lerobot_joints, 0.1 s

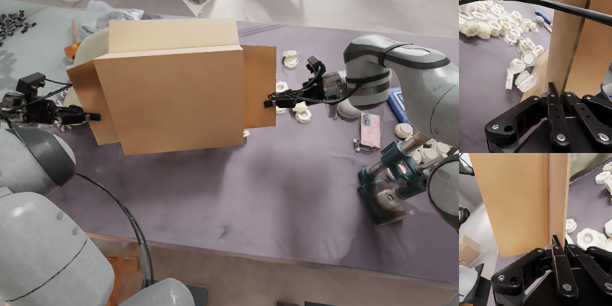R joints -13 38 20 -93 62 104 91, 630 19 228, -16 93 -32, 82 -6 -56, 4. L joints 40 46 19 -76 -60 66 -76, 512 557 228, 22 -91 -35, -73 -39 56, 4. Camera 127 85 848, 45 5 -89, 12 -99 0
{"right_j1.pos": -12.6, "right_j2.pos": 38.3, "right_j3.pos": 19.8, "right_j4.pos": -93.5, "right_j5.pos": 61.8, "right_j6.pos": 104.2, "right_j7.pos": 90.5, "right_grip.pos": 5, "left_j1.pos": 39.8, "left_j2.pos": 46.1, "left_j3.pos": 18.7, "left_j4.pos": -76.5, "left_j5.pos": -60.4, "left_j6.pos": 65.6, "left_j7.pos": -76.4, "left_grip.pos": 5}

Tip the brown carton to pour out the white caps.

{"right_j1.pos": -11.9, "right_j2.pos": 40.1, "right_j3.pos": 19.3, "right_j4.pos": -90.6, "right_j5.pos": 60.4, "right_j6.pos": 102.8, "right_j7.pos": 93.5, "right_grip.pos": 0, "left_j1.pos": 40.0, "left_j2.pos": 48.1, "left_j3.pos": 18.4, "left_j4.pos": -73.1, "left_j5.pos": -60.7, "left_j6.pos": 64.2, "left_j7.pos": -79.5, "left_grip.pos": 0}
